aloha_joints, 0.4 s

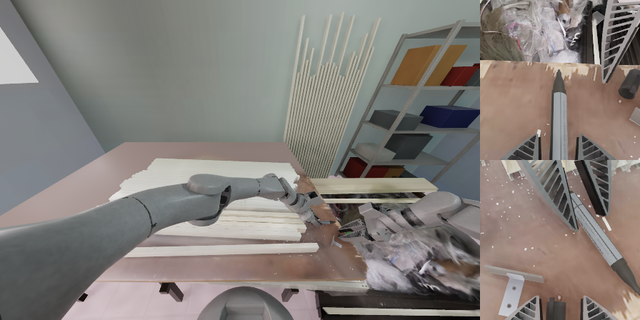R joints -83 -76 16 -85 23 -6 65, 391 -449 24, 23 44 -87, 89 -47 0, 31. L joints -15 -13 101 -45 -56 21 -25, 459 -370 20, 2 -70 -71, -100 -4 0, 28. Base. Camera 52 26 652, 84 0 -54, 0 -100 0
[-0.255, -0.225, 1.755, -0.785, -0.979, 0.371, -0.440, 0.23, -1.442, -1.323, 0.281, -1.484, 0.405, -0.108, 1.135, 0.26, 0.000, 0.000, 0.000]

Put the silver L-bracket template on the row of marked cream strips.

[-0.257, -0.206, 1.753, -0.828, -0.990, 0.375, -0.416, 0.25, -1.450, -1.319, 0.297, -1.489, 0.400, -0.115, 1.143, 0.27, 0.000, 0.000, 0.000]
